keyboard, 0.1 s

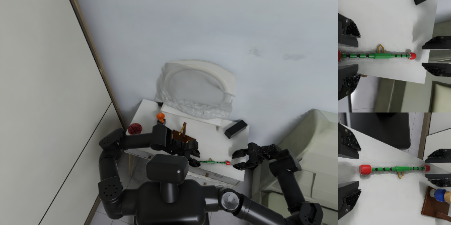R 371 1135 422, -67 74 5, 7 0 100, 41. L 160 1132 435, 68 73 -4, -6 0 -100, 32. Camera 1175, -1 82 57, 100 2 0

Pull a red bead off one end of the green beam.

R> a3 f3 w1 x1 L> d4 f3 s1 x1
